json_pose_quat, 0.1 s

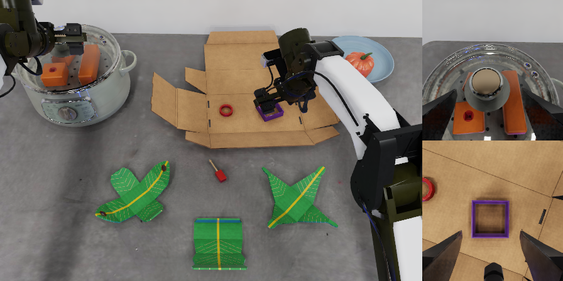R 554 -164 54, 34 14 -93, 38 -92 0, 67. L 600 329 207, 78 4 -62, 4 -100 -1, 73. Camera 1 9 689, 57 -1 -82, -1 -100 1
{"right": {"position": [0.554, -0.164, 0.054], "rotation": [0.038, -0.963, -0.191, -0.185], "gripper": 0.067}, "left": {"position": [0.600, 0.329, 0.207], "rotation": [0.013, -0.900, -0.015, -0.435], "gripper": 0.073}}

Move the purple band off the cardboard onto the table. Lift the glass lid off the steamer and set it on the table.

{"right": {"position": [0.561, -0.161, 0.045], "rotation": [0.039, -0.962, -0.192, -0.190], "gripper": 0.066}, "left": {"position": [0.614, 0.334, 0.192], "rotation": [0.014, -0.898, -0.018, -0.439], "gripper": 0.072}}
